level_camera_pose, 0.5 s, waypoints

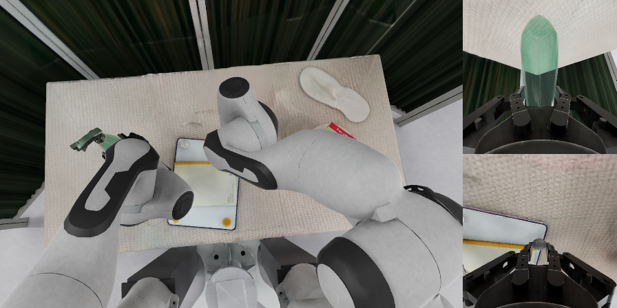R 21 927 179, 4 97 -25, 99 -1 12, 27. L -330 799 162, -70 51 50, -60 -2 -80, 56. Camera 985, 0 98 17, 100 0 0
R505732295504597475599499512027 L418700291430551550440498420056

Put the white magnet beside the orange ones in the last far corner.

R502738296503597475599500511000 L417703291430550552440498420016
